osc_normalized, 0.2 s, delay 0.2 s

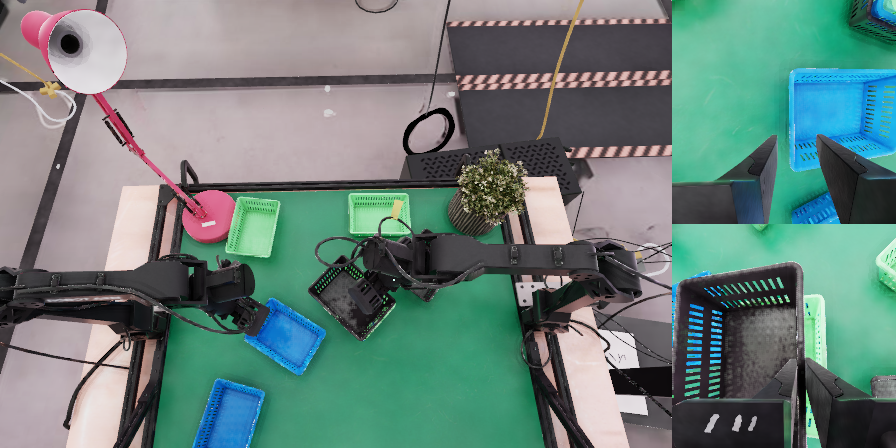R 68 -51 153, 13 46 -88, 69 -68 -25, 5. L 15 215 114, -1 -31 -95, -51 -82 27, 27. Camera -145 17 967, 38 0 -92, -2 -100 -1

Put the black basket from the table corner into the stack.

[0.054, -0.031, -0.085, 0.000, 0.000, 0.004, 1.00, -0.027, -0.025, -0.118, 0.003, -0.004, -0.007, 0.29]
